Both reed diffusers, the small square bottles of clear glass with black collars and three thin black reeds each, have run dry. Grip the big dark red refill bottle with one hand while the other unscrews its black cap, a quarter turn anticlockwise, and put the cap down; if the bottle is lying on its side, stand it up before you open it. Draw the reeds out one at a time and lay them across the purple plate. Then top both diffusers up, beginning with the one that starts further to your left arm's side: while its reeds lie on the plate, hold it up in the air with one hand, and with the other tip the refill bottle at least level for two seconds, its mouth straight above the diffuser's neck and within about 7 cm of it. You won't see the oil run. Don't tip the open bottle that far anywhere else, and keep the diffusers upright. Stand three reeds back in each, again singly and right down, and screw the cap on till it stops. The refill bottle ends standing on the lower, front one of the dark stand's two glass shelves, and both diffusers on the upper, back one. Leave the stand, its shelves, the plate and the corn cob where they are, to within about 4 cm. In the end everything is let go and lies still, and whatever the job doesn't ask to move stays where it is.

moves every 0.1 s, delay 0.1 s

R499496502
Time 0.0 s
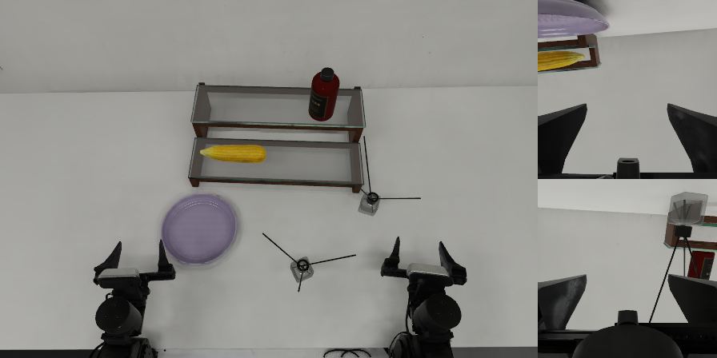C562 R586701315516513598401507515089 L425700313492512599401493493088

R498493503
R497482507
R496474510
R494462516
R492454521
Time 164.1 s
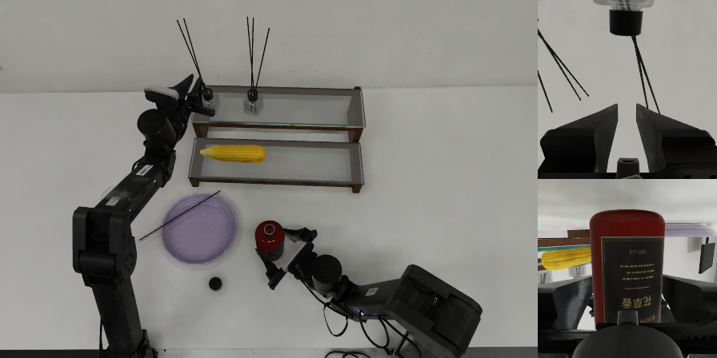C562 R496713319425519564435500424069 L456665405535488593407505536019

L495529465482509517500
L495534465480509518500
L495536464480509518500
L495536463480510517500
L495536462480510517500
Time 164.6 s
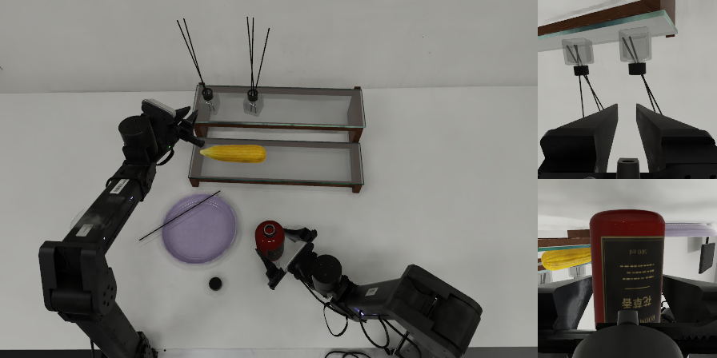C562 R496713319425519564435500424069 L453678388545526586412494547019

L495536461480510517500
L495535460481511517500
L494534460481511517500
L494533459481511517500
L492533459481511517500
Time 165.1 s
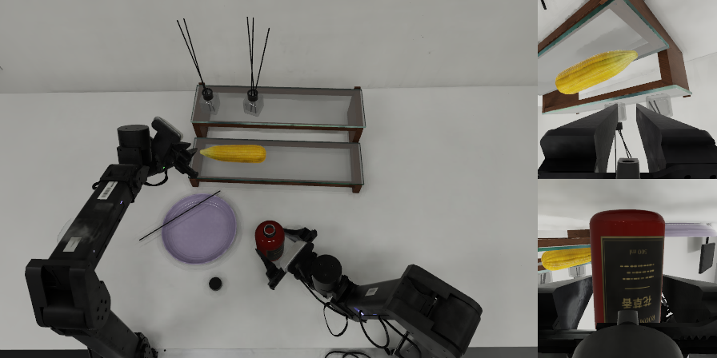C562 R496713319425519564435500424069 L451695371544563564422491562019

L492533458481511516500
L492532458481511515500
L493532458480511515500
L493529461483510514500
L493527463485509512500
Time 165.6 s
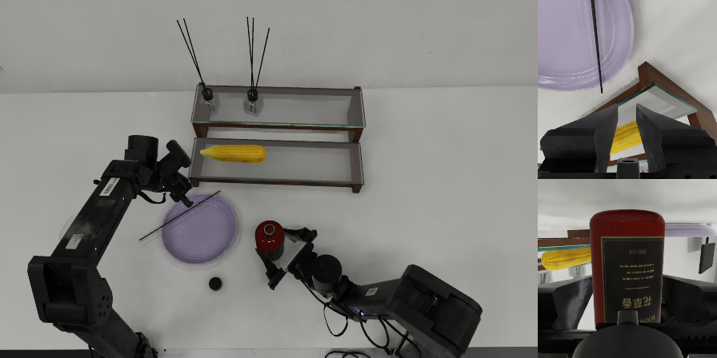C562 R496713319425519564435500424069 L447711350532590531436496577019

L494520471490506507500
L495515478494504504500
L498506489
L500500496
L502498499
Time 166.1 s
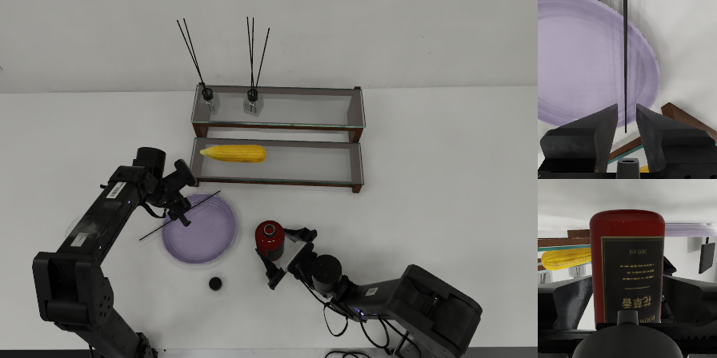C562 R496713319425519564435500424069 L445718342526595520441500581019

L502498499
L502498499
L502498499
L501498500
hold
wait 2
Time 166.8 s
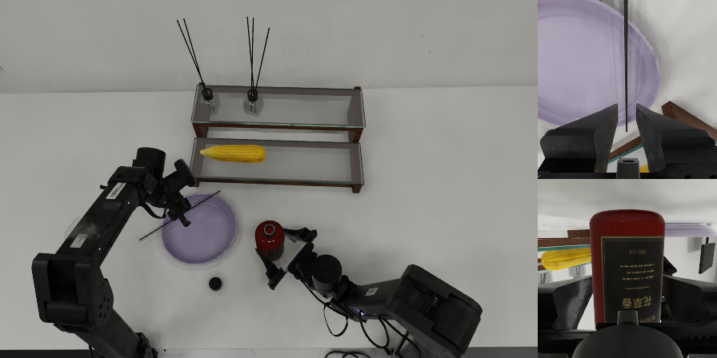C562 R496713319425519564435500424069 L445718342526594520441499581019

hold
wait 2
L500505500
L500510500
L500516500
L500519501
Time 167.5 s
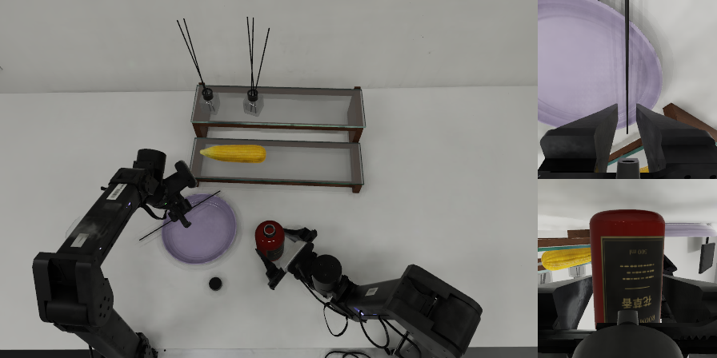C562 R496713319425519564435500424069 L445720342527594520441500581019

L500518501
L500515501
L500508501500499500482
L500504501500499500482
L500502501500500500494
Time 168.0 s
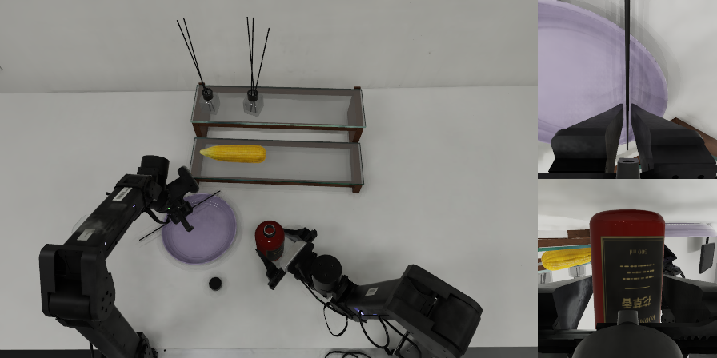C562 R496713319425519564435500424069 L445725342527594520441500581004

hold
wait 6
L500492499
L500483499
L501468502502499498499
L502458504505498497499
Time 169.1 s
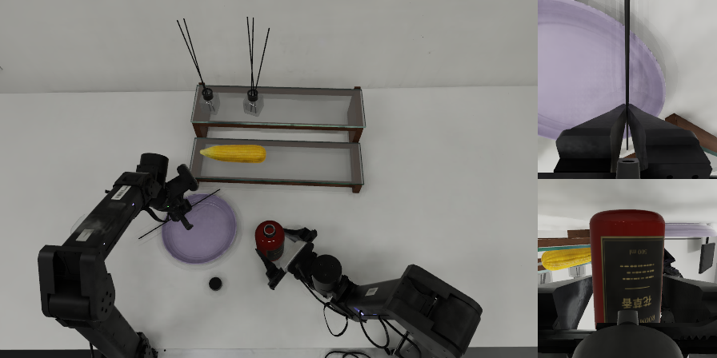C562 R496713319425519564435500424069 L445722342527594520441500581002

L506449515510495492499
L509445525513493489499
L513442536518492486499
L515441542520491484499
L516440547521491483499
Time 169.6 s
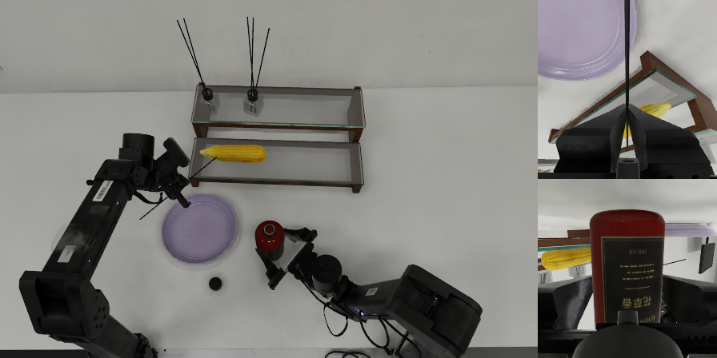C562 R496713319425519564435500424069 L449699354537583541434492575002

L515439549522490483499
L515440550522490483499
L515440550522491483499
L515440550522492482499
L515440550522491482499
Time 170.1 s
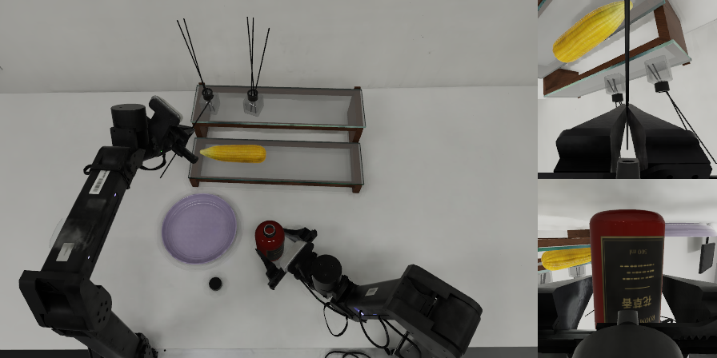C562 R496713319425519564435500424069 L455674377546553571422486561002

L514440548522491482499
L513441547522491482499
L511443546523491482499
L509445545523490482499
L507450542522491483499
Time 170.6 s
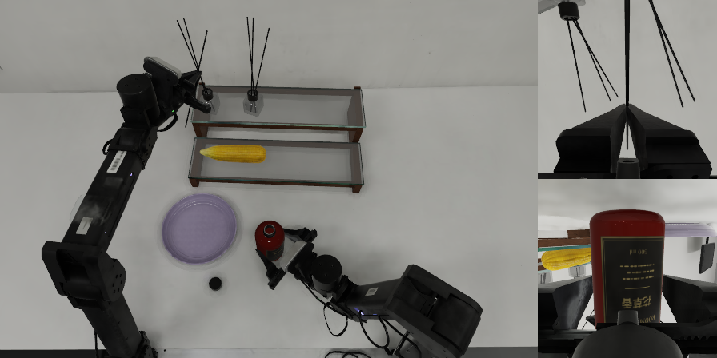C562 R496713319425519564435500424069 L462650400546513588413489547002

L505454540522491483499
L502469530519492486499
L501483520515494488499
L499497510509496493499
L498505503504497496499
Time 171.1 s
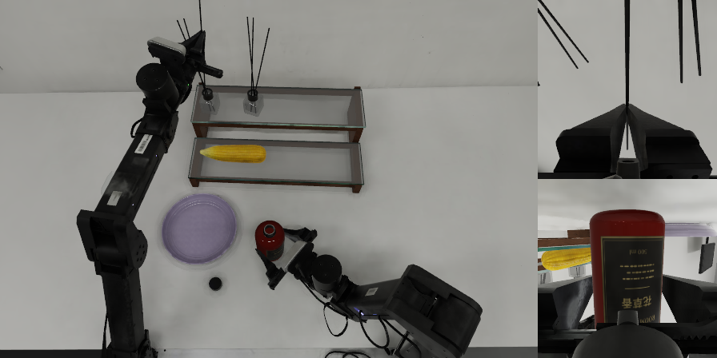C562 R496713319425519564435500424069 L464639415537480591407495537002

L498504500502498498499
hold
L498495499
L499497500
L498498500
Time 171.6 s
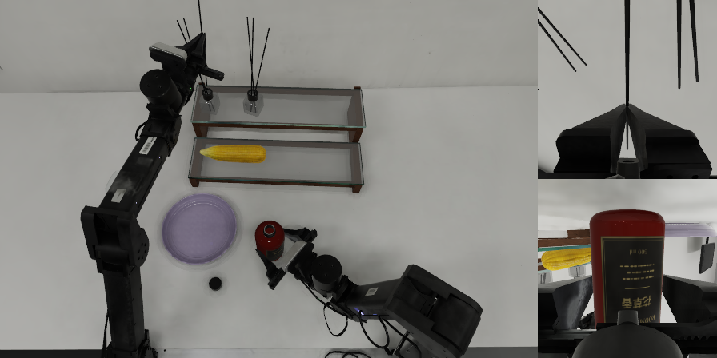C562 R496713319425519564435500424069 L464641416536477591407495536002

L499497500
L499497499
L500498499
hold
hold
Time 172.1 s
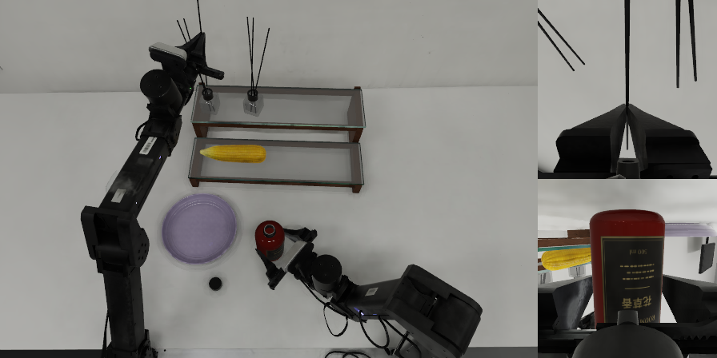C562 R496713319425519564435500424069 L464640416534476591406496535002

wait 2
L500505500
L500510500499500501499
L500514500
L499515499
L499514498
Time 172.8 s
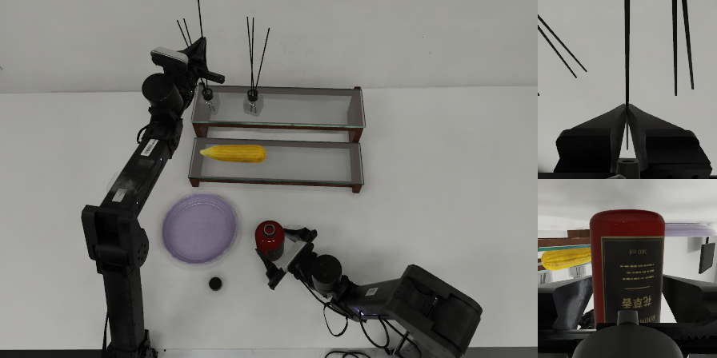C562 R496713319425519564435500424069 L464644416534478591406497535002

L499513498
L498515498
L498518498
L497520498
L496522499
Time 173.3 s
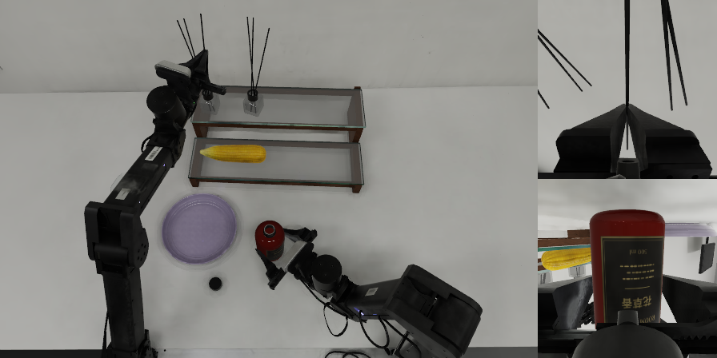C562 R496713319425519564435500424069 L463652414534478591406496535002

L497521499
L498521500
L499512500500501500523
L499505500500501500523
L499502500500500500516
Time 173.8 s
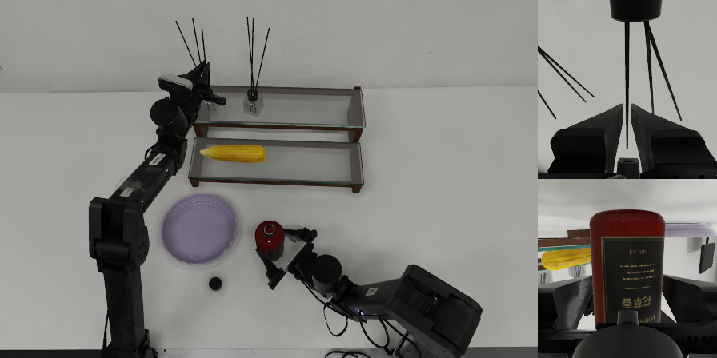C562 R496713319425519564435500424069 L463660414534477591406496534015

L499502501
L499502501
hold
hold
hold
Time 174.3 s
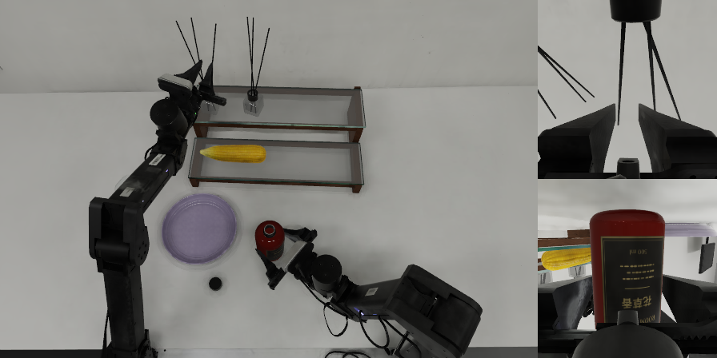C562 R496713319425519564435500424069 L462660414534477591406496534024

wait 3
L498501495
L496502491
L493503482500501501524
L491502475500501502524
L492508464495504507514
L493515456490507512500
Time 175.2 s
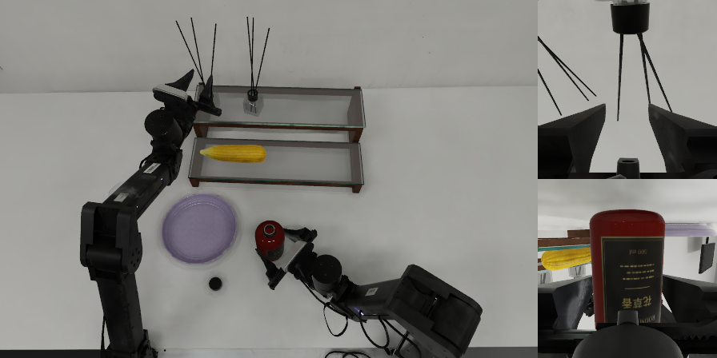C562 R496713319425519564435500424069 L459664407535481592406496535046

L497520453486509516500
L501525455484509517500
L504531454482510518500
L503534453481510519500
L502534452481511519500
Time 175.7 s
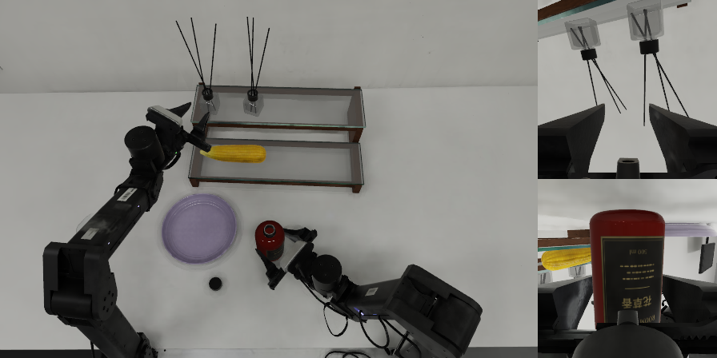C562 R496713319425519564435500424069 L458673385547512587414485549047

L502534451481511519500
L502535450481511519500
L503535449482512519500
L503535448482513518500
L503534447481513518500
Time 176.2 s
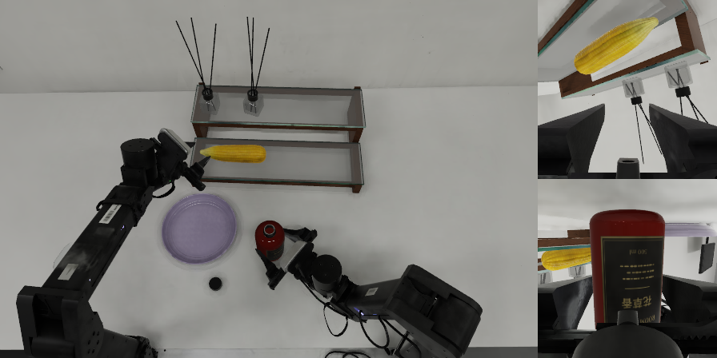C562 R496713319425519564435500424069 L459688363551550570428480567047

L502532446481512518500
L501531445482512518500
L499530446482512517500
L499531445482513517500
L498531444482513517500
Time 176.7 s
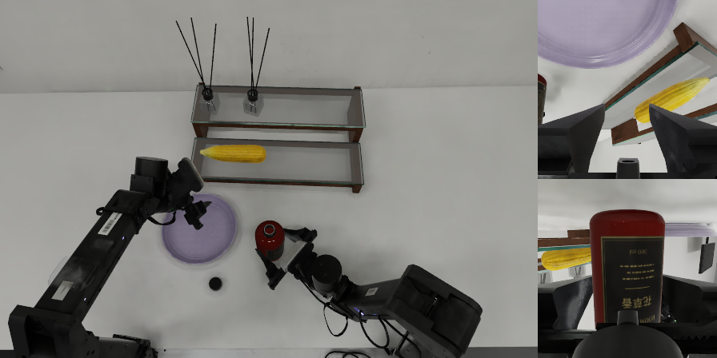C562 R496713319425519564435500424069 L460702340544580542447486584047

L497529444482513517500
L496526448485511514500
L496524451487509512500
L498517464492505507500
L499511474495503504500
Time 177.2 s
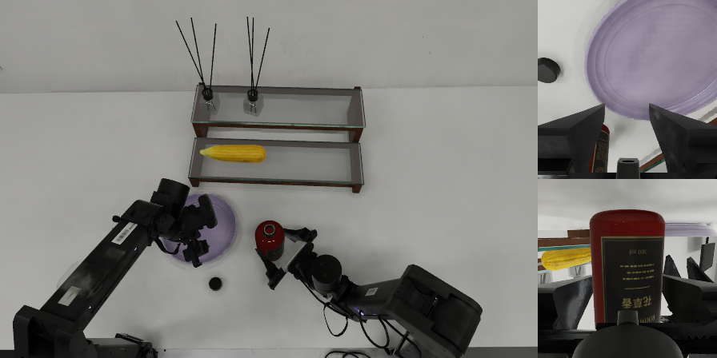C562 R496713319425519564435500424069 L459715317529595514463498593047

L500504487
L500500493
L500498496
L501498496
L501499496
L501499496
L500499497
